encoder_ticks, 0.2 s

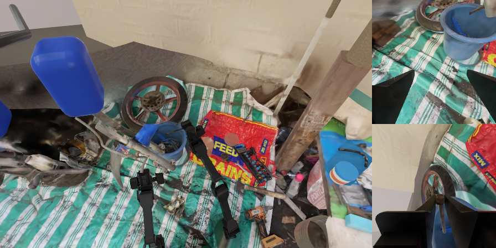R joints 18 125 133 -30 20 76, 608 -83 337, 93 -6 -36, -36 -35 -86, 11. L joints 0 70 74 -45 0 0, 352 220 272, 76 1 -65, 1 -100 0, 86. Camera -207 93 1518, 58 -11 -81, -18 -98 0
2256,3474,3562,1703,2280,2917,11,2048,2844,2889,1540,2044,2043,86

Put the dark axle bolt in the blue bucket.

2260,3482,3560,1715,2272,2871,0,2048,2844,2889,1540,2044,2043,86
